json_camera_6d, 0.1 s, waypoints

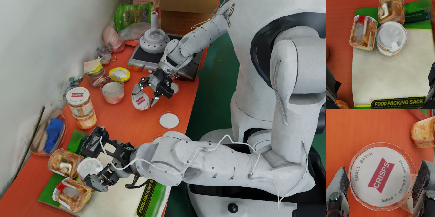R -88 -34 1102, -61 79 5, -74 -54 -41, 86. L -169 153 738, -77 17 62, 34 -71 62, 120. Camera 892, 0 -65 -76
{"right": {"position": [-0.088, -0.034, 1.102], "rotation": [0.294, 0.284, -0.913, -0.736, -0.542, -0.406], "gripper": 0.086}, "left": {"position": [-0.169, 0.153, 0.738], "rotation": [-0.544, -0.683, -0.488, 0.340, -0.711, 0.616], "gripper": 0.120}}

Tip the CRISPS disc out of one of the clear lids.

{"right": {"position": [-0.096, -0.031, 1.100], "rotation": [0.292, 0.303, -0.907, -0.719, -0.556, -0.417], "gripper": 0.079}, "left": {"position": [-0.169, 0.153, 0.738], "rotation": [-0.544, -0.683, -0.488, 0.340, -0.711, 0.616], "gripper": 0.120}}
